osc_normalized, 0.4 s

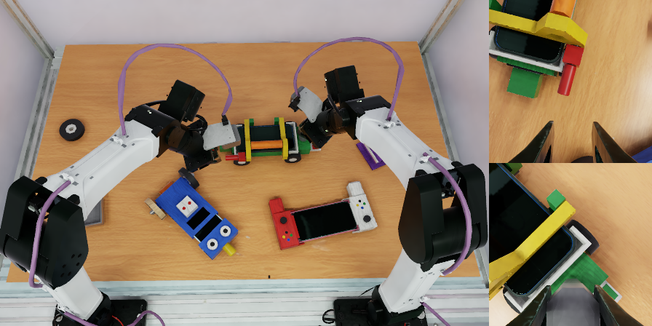R 428 -163 92, 34 35 -88, 74 -68 2, 30. L 349 59 109, 14 -45 -88, -96 -28 -1, 27. Camera 0 -3 863, 40 -1 -92, -1 -100 1

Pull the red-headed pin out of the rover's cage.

[0.117, 0.133, 0.005, -0.002, -0.004, 0.224, 0.67, -0.003, -0.001, -0.055, 0.001, 0.009, 0.004, 0.43]
